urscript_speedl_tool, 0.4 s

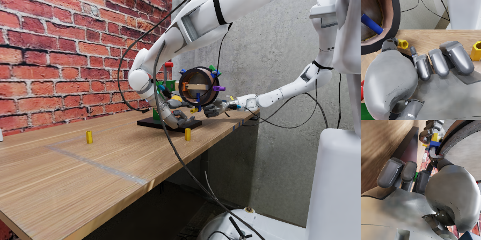R 96 142 962, -52 4 -85, 74 -47 -48, 0, tips -54 -160 221, -56 -164 221, -30 -140 134, -6 -137 139, 10 -146 127. L 50 157 866, 93 -12 34, 17 97 -14, 35, tips -61 148 219, -59 193 219, -28 153 120, -7 157 116, 12 161 110. Camera 242, 0 22 98, 100 0 0

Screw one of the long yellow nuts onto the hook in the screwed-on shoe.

speedl(in_tool([0.000, 0.000, 0.000, 0.00, 0.00, 0.00]), a=5) # right
rq_move(255) # right
set_thumb([0.000, 0.000, 0.000]) # right
set_index([0.000, 0.000, 0.000]) # right
set_middle([0.000, 0.000, 0.000]) # right
set_ring([0.000, 0.000, 0.000]) # right
set_little([0.000, 0.000, 0.000]) # right
speedl(in_tool([-0.010, -0.007, 0.010, 0.12, 0.07, 0.15]), a=5) # left
rq_move(191) # left
set_thumb([0.005, 0.009, -0.002]) # left
set_index([0.003, -0.006, -0.001]) # left
set_middle([0.000, 0.000, 0.000]) # left
set_ring([0.000, 0.000, 0.000]) # left
set_little([0.000, 0.000, 0.000]) # left
